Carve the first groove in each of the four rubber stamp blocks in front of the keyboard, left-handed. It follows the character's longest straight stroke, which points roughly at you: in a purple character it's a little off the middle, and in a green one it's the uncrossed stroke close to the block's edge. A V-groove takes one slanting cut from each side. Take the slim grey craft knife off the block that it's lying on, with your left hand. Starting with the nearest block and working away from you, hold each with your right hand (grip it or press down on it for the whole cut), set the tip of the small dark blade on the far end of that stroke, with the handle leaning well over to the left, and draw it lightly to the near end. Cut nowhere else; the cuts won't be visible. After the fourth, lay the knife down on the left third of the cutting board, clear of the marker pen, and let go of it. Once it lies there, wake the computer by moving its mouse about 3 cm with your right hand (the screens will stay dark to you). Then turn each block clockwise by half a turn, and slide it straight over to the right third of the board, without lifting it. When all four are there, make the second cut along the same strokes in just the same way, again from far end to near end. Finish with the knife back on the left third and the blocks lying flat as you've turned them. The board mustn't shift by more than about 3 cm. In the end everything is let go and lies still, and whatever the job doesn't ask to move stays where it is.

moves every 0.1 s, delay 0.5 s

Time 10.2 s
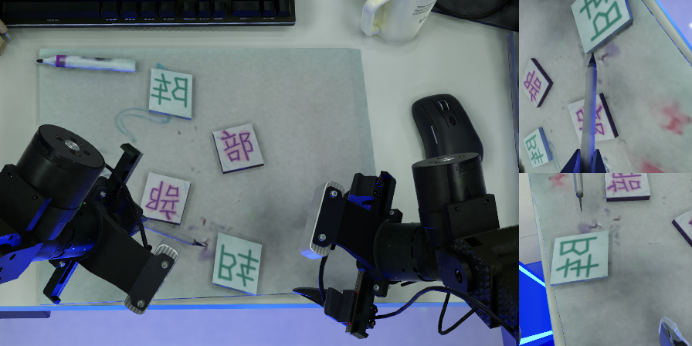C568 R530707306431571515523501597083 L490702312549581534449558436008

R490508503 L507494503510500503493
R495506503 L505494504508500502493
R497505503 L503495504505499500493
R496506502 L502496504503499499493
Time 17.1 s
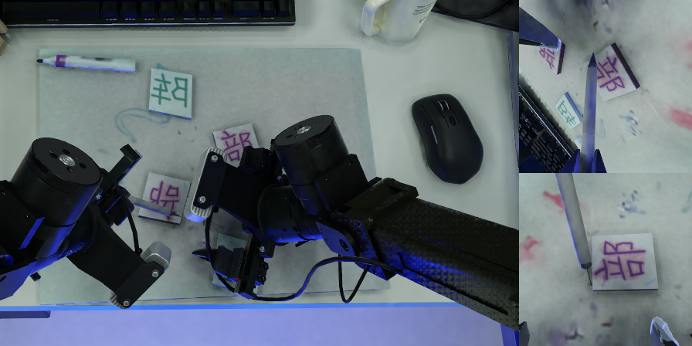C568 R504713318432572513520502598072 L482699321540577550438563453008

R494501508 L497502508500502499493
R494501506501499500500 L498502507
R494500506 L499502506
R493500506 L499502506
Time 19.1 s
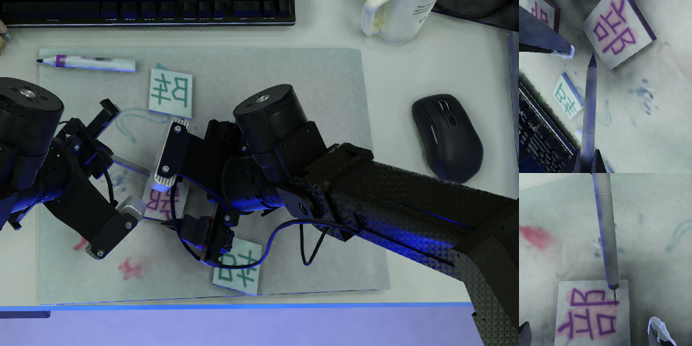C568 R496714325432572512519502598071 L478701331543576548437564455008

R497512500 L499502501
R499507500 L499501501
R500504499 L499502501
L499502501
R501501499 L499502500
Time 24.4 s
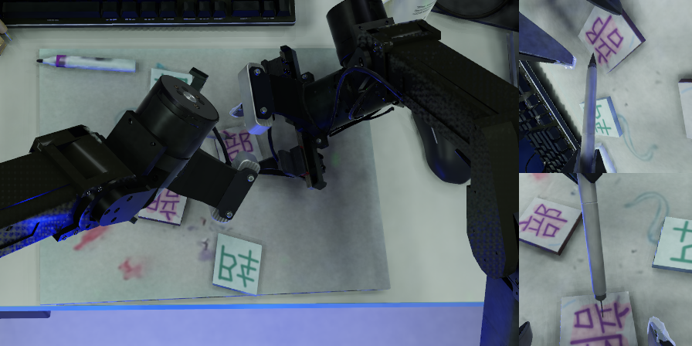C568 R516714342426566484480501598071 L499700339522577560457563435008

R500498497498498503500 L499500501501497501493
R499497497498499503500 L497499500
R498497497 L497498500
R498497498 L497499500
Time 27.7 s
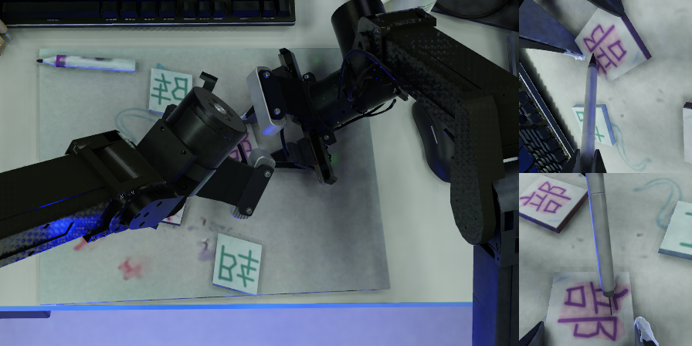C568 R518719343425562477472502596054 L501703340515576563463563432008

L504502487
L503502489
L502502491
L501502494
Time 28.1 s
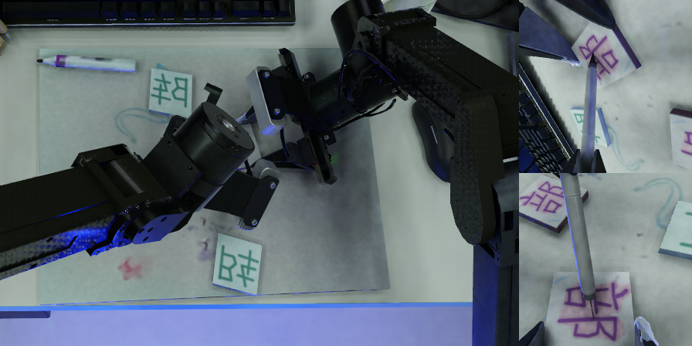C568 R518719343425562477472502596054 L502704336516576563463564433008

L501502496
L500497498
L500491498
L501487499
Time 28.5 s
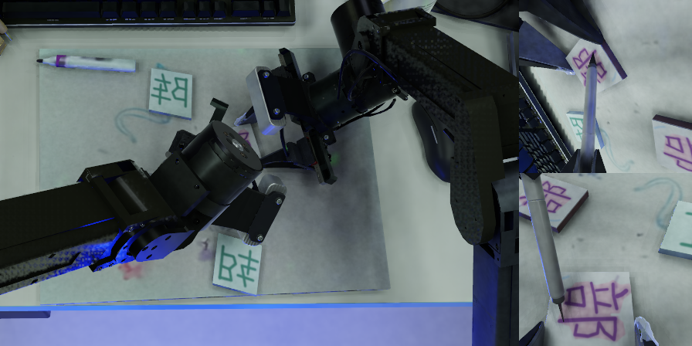C568 R518719343425562477472502596054 L503704333516576563463564433008

L502486500
R500500500500500500518 L501490500
R500500500500500500518 L501493499
R499498500501500501513 L502495500
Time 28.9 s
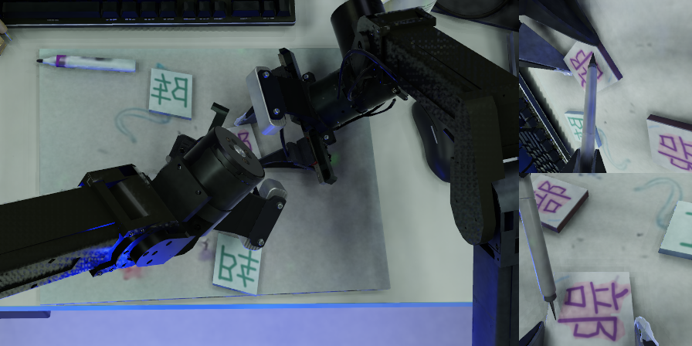C568 R518719343425563477472502596054 L503703332515577562462563432008

R499497501 L502495500
R502485501 L501496500
R505473500 L501497500
R495475507500505502500 L493497513500504499493
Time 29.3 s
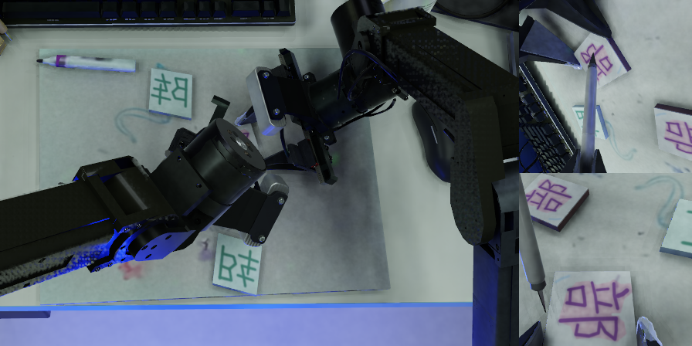C568 R518719343426563477472502596069 L503699332515577562462563432008

R484485513500510503500 L484497525500508499493
R481494512500510503500 L484497525500508499493
R479496513500510503505 L486499524501508499493
R478496517500510503505 L488501525500510499493
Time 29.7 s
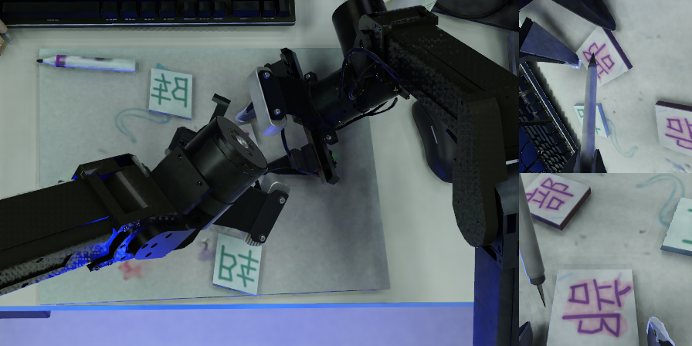C568 R519716343427564477472503596070 L503698332515577562462563432008

R475496519500511503500 L482501532500509499493
R481496513500507503500 L489500523501507500493
R482497513500508503500 L492502522500508499493
R482499513500508502500 L493503523500510499493
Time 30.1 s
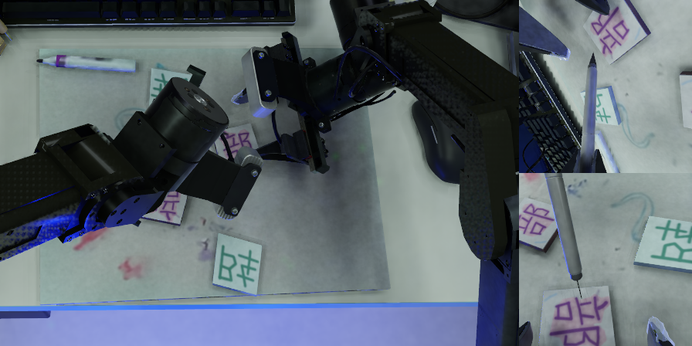C568 R515713347425565486483502599072 L497697339520577561459563434008

R481500513500508502500 L489503527500508499493
R483500510500507503500 L492502522501507499493
R489500507500504503500 L499502512500506499493
R491500506500504503500 L500502510500506499493
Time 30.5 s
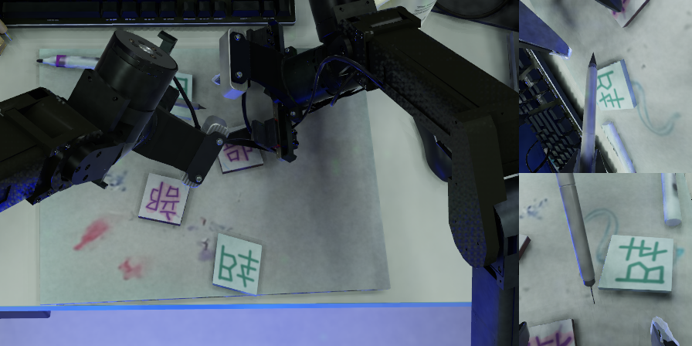C568 R508713352424564495495502600075 L491698348525577558454563437008

R491500505500504502500 L500502510500506499493
R490500504500504502500 L498503511500506499493
R491500503500503502500 L499502510500505499493
R492500503500503503500 L500501508500505499493
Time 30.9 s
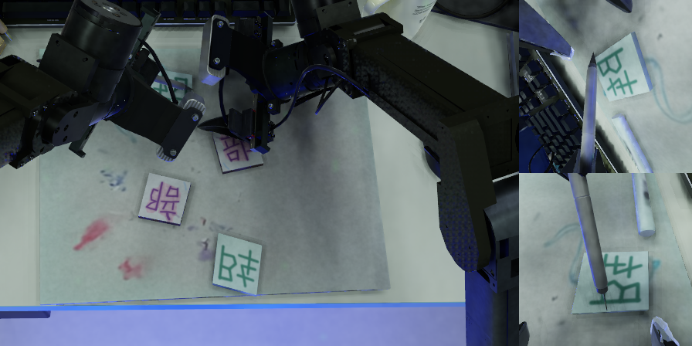C568 R503713356424565503504501600075 L485699356529577557451563439008

R492499503501503503500 L501501507500505499493
R492499503501503503500 L500502507500505499493
R492498503501502502500 L499503507500504500493
R493496503 L501502504500503500493
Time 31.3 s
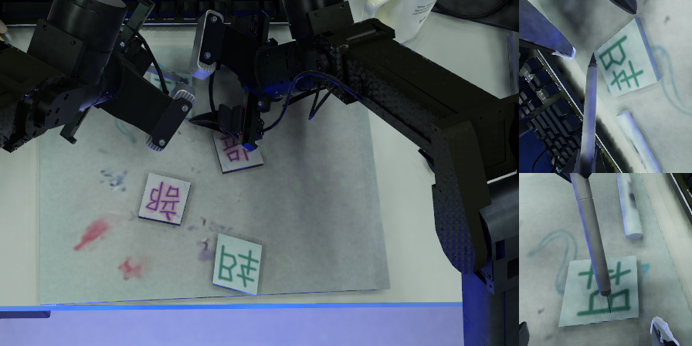C568 R502714358424565507510501599075 L484700360531577555448563442008

R495496501 L502502502
R495495501501499503500 L503502500
R496496501501499503500 L503502500
R496496501501498503500 L503501500
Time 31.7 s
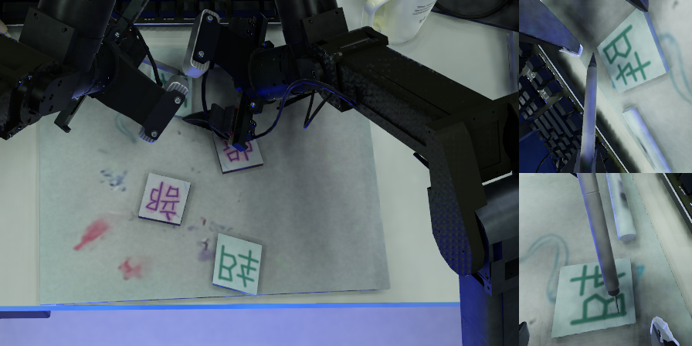C568 R500715359425565511516502599075 L483700362534577555447563444008

R496497500500498503500 L503501500
R497498499 L502501500
R498500499
hold
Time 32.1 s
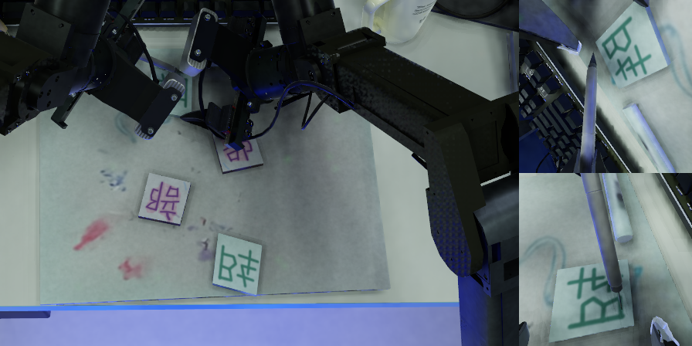C568 R500715359425565512517501599075 L482700363533577555446563444008

hold
hold
hold
R498505500 L500500501
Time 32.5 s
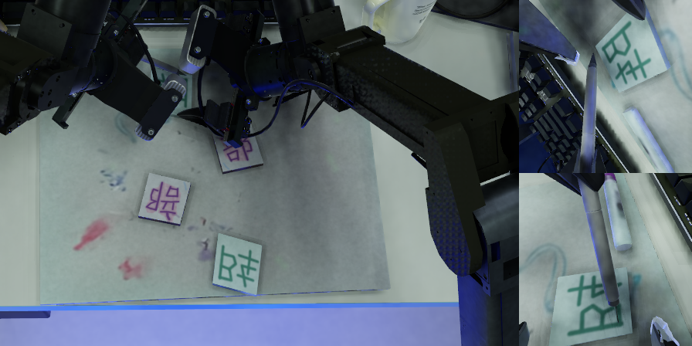C568 R499714359423563511515502599075 L483700363535577554446563445008

R495512500 L500501501
R495515499 L500501501
R497515499 L499502502
R500509500 L499503501
R501505500 L499503501
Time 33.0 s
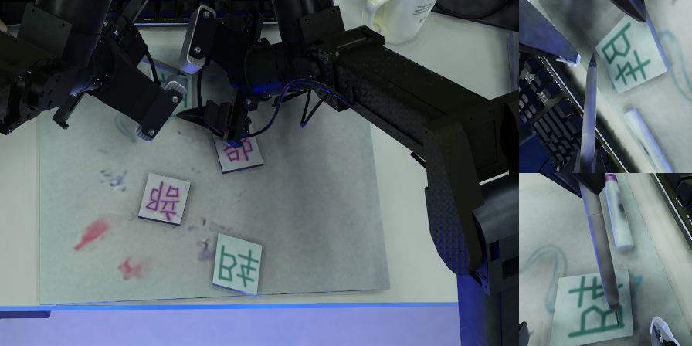C568 R499715359423563511515502599075 L483700363535577553446563445008

R501502500 L499502501
L499503500
R501502499 L500504499
L500504499
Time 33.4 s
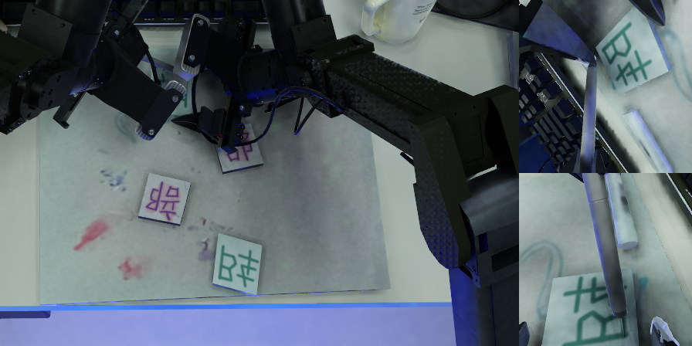C568 R497719359423563510514502599075 L483701363535577554446563445008

R500501500500500499473 L499506499
R500500500500500499473 L499506499
R500500500500500499484 L499507498
R500500500500500499491 L498508498
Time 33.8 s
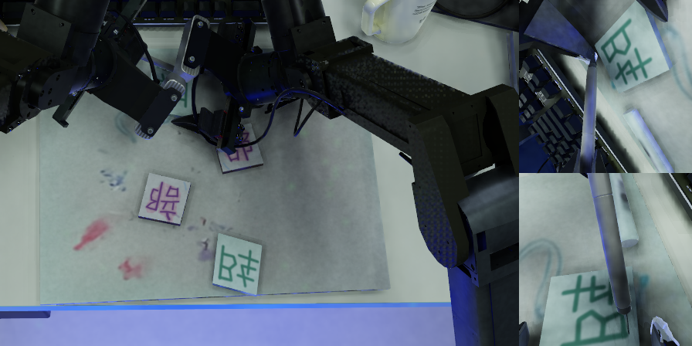C568 R497719359423563510514502599075 L483701364535576554446564445008

R500500500500500499491 L499507499
R500501500500500500491 L499504499
L499502496
L499502493
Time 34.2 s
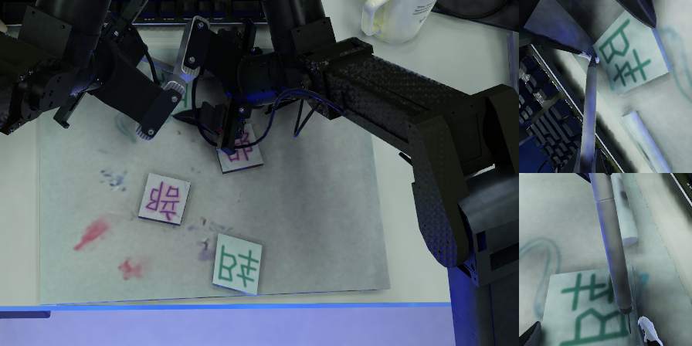C568 R497719359423563510515502599058 L483703364535576554446564445008

L499502489
L499502485
L500502483
L500502483
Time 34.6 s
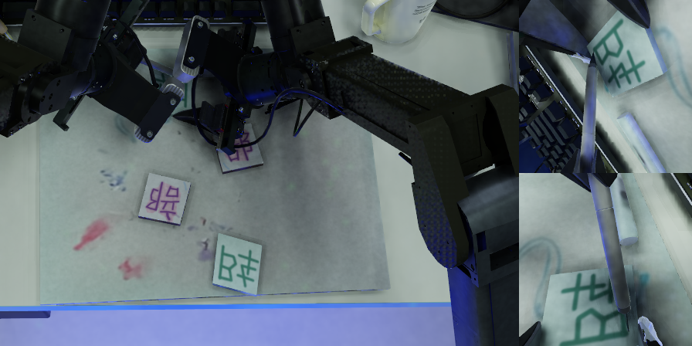C568 R497719359423563510515502599058 L483704364535576554446564445008

L499502483
L499502484
L499502486
L499502488
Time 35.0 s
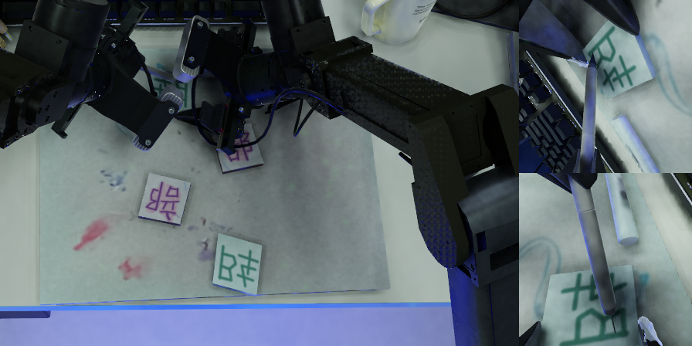C568 R497719359423563510515502599058 L483704360536576554446564446008

L499502491
L498502493
L498496495
L499491496
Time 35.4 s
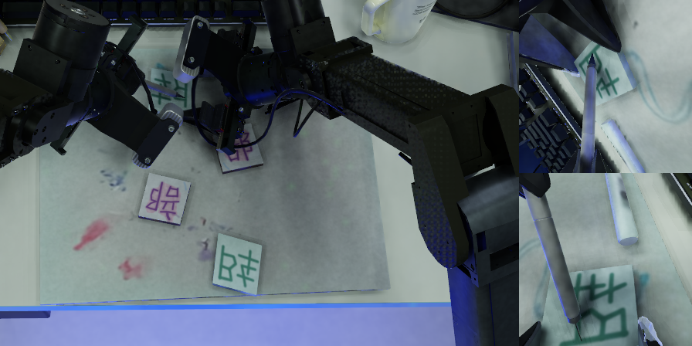C568 R497719359423563510515502599058 L483704356536576554445564446008

L499487497
L499485498
R501499499500500500519 L498489498
R500499499500500500519 L499493498
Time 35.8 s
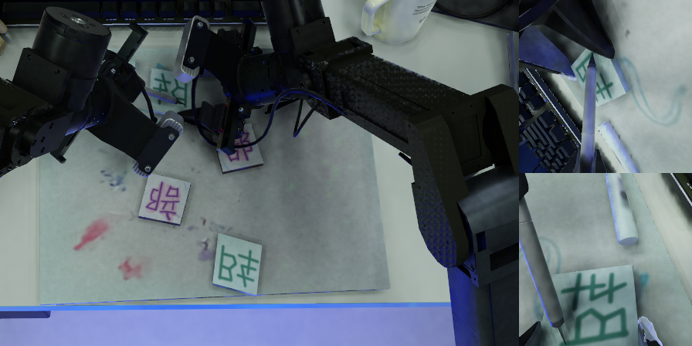C568 R497720359423563510515501599058 L483704354536576554445564446008

R501498499500500499514 L499495498
R501497500 L499495499
R502492500 L498496499
R503489500 L498497499
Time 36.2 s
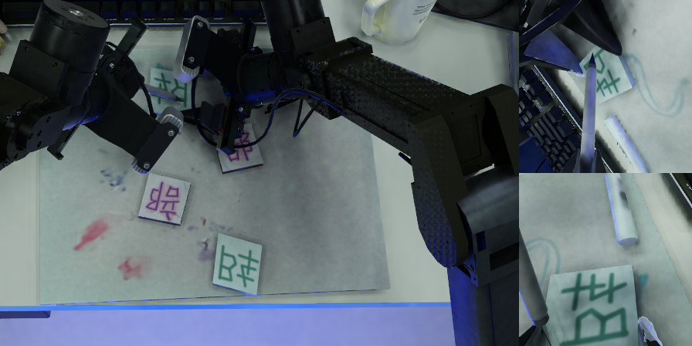C568 R497719359423563510514501599062 L483700354536576554445564446008

R503486501 L498498499
R502484503 L498498499
R502484503 L499498499
R502485502 L499498499
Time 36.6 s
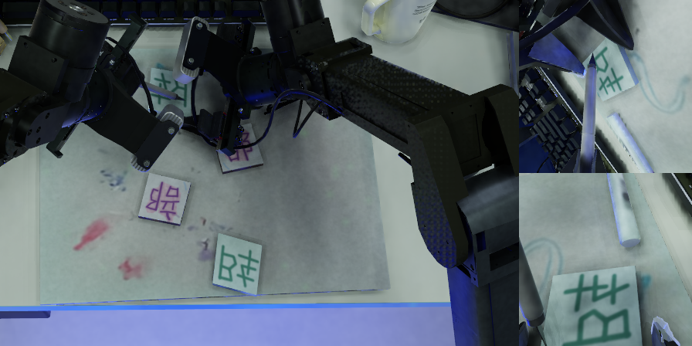C568 R497719359423563510514502599075 L483699353536577553445563446008

R502484502
R501486502
R500489503
R499491502
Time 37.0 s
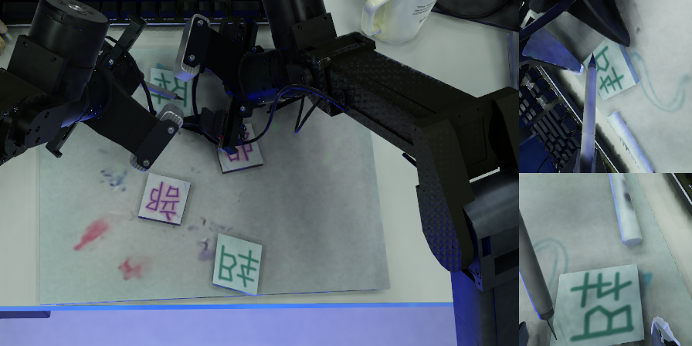C568 R498717358424564509515503599075 L483698353535577554445563445008

R499492502
R500492502
R500492502
R499493502
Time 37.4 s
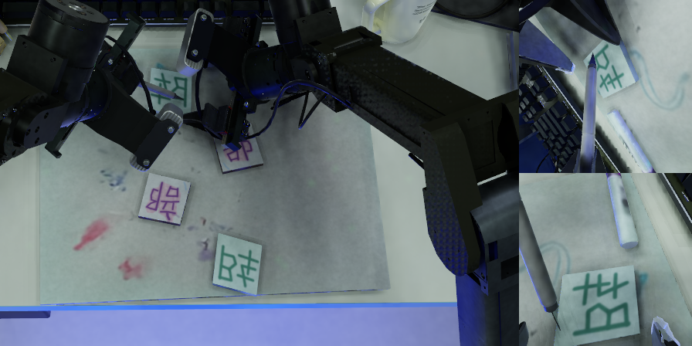C568 R499715358424565510515503599075 L483698353535577554445563445008

R499496501
R499498500
hold
hold
R505494497498505497500 L496502497497495494493
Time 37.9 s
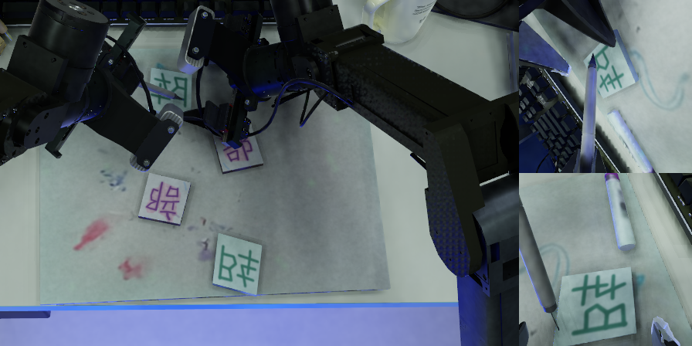C568 R499714359424564510515502599075 L483698353535577554445563445008

R511488495496509494500 L492505494494490489493
R520488495495513491500 L490507490492488485493
R526492493494513490500 L489507489491487484493
R531497493493514489500 L491506488491487484493
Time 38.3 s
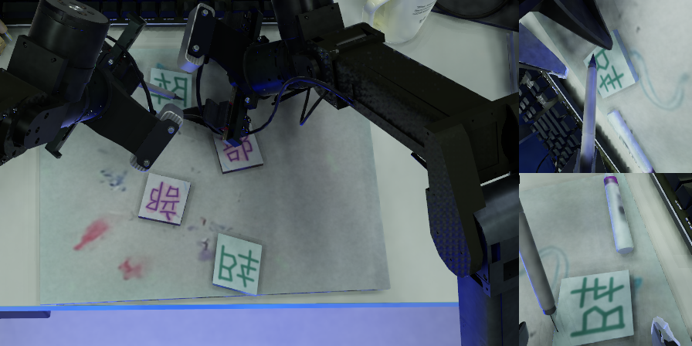C568 R499713359424564510515502599075 L483698353535577554445563445008

R533499494493514490500 L492506489492487484493
R534500495493514490506 L492507488492487484493
R534501494493514489506 L493507488492487484493
R534502495493514489505 L493507488492486484493
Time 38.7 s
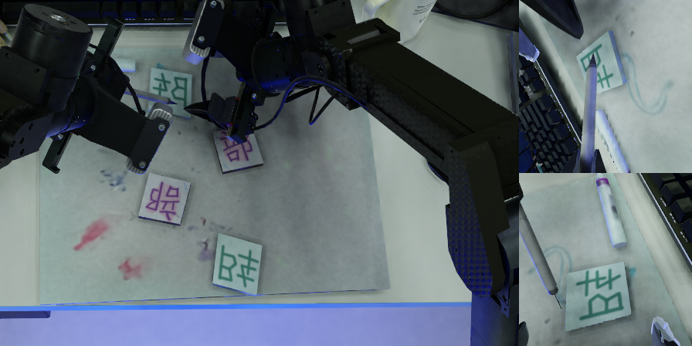C568 R504707357430570516525504597075 L479700350538576552463564433008

R534503495494514489500 L494507487492486484493
R535504494494514489500 L494507487492487484493
R535503494493514489500 L495507487492487483493
R535503495493514490500 L496507487492487483493
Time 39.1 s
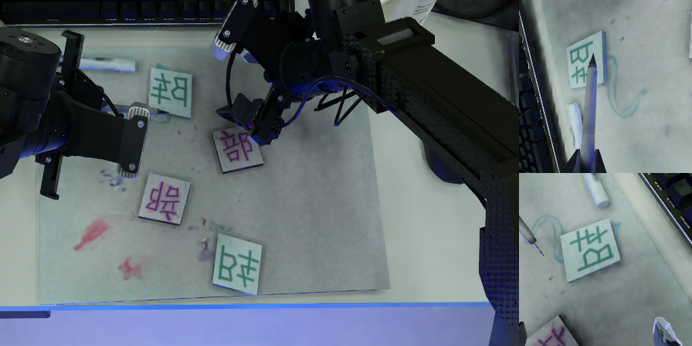C568 R516704355441578521541506591081 L475702345542574552487562422008

R535504495493513490500 L496507487492487484493
R535503495494513489500 L497507487492487484493
R535503495494514489500 L497507487492487484493
R535503496494514489506 L498507486492487484493
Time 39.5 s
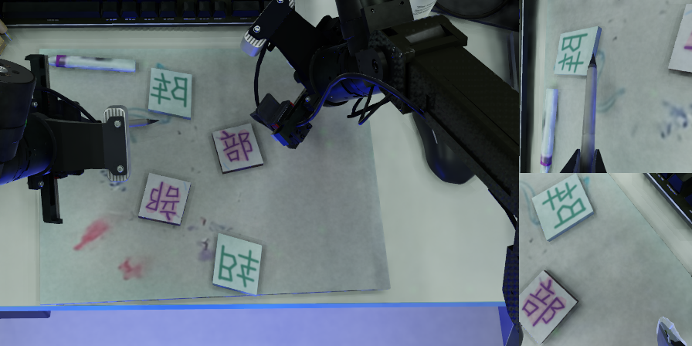C568 R527703353454586524555506583082 L472705340546571553513554417008

R536503496494514489506 L498507487492486484493
R536503495494514489505 L499507487492486484493
R535503495494513489500 L500507487492487484493
R535503496494513489500 L502508488492487484493
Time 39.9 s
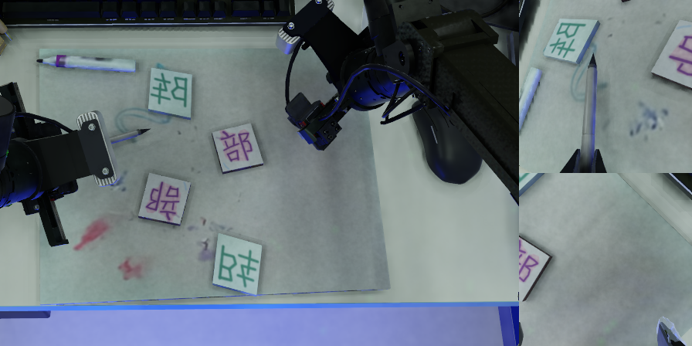C568 R539703351468592523568505573082 L470708334549568554536541416008

R536504495494513489500 L503509489492487483493
R536506495494514489500 L505508491492487484493
R536507494494514489500 L506508492492486484493
R535508495493514489500 L504510496496491490493
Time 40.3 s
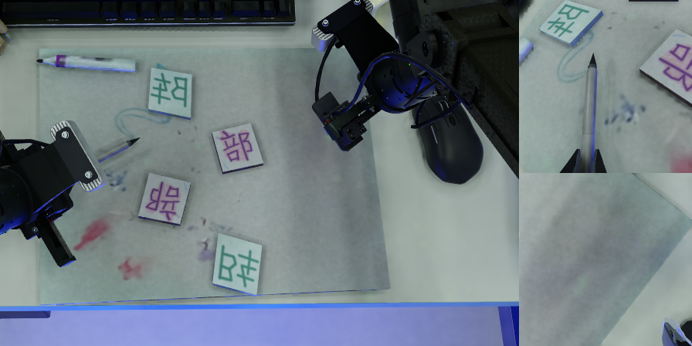C568 R551703350482596521579501562088 L469711329551564557557525422008

R536508494493513489500 L501512500499495495493
R535509494493513489500 L500510502
R533509494493513489500 L500508501
R527511495493514488500 L499505500
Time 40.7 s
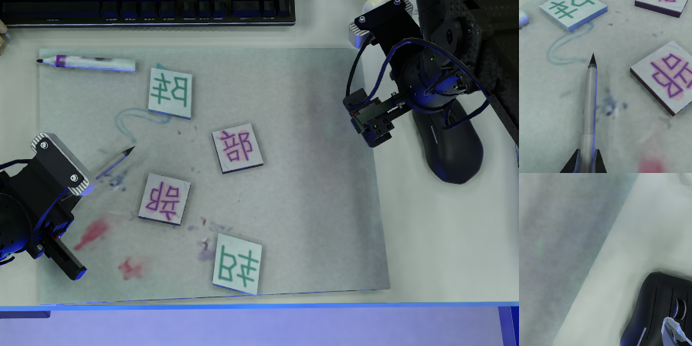C568 R562703349496598517587495549088 L470714325553560560572505431008

R522512495493514488500 L499503499
R515509496495509491500 L499502500500500500520
R509505496497504495500 L499502499500500501520
R505503497498502497500 L499501499500500501516
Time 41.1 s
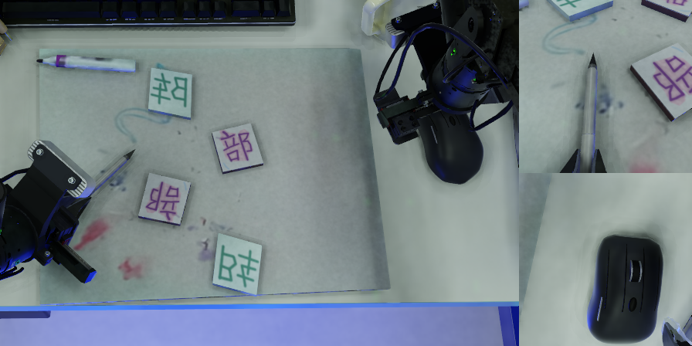C568 R574704348508599510593489536088 L471717325553559561575500434008

R504503498498501497500
R504503498499501497500 L499489499
R504503498499501497500 L499477499
R504503498 L492472492
